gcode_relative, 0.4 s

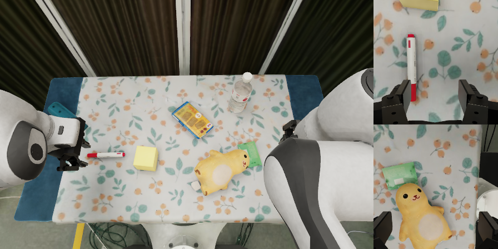R 325 -261 312, -1 0 -100, -100 0 1, 85. L 382 289 185, -1 -15 -99, -100 -1 1, 48. Camera 191 -33 868, 39 2 -92, 0 -100 -2

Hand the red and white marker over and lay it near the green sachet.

T2 G91 G1 X20.8 Y17.5 Z-48.1 A-2.7 B-0.4 C0.6 S48.0
